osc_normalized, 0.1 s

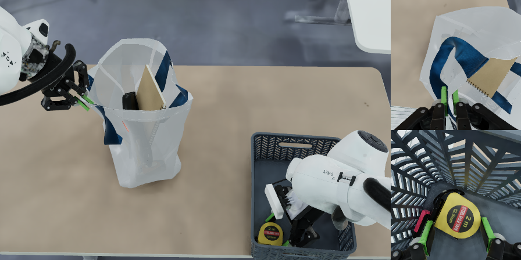R 299 -220 21, -22 45 -86, 94 34 -7, 65. L 535 230 228, 9 -43 -90, 66 -65 38, 7. Camera -97 -26 1045, 56 0 -83, 0 -100 0

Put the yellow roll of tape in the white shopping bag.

[0.010, -0.002, 0.055, -0.001, -0.007, 0.000, 0.36, 0.000, 0.000, 0.000, 0.000, 0.000, 0.000, 1.00]
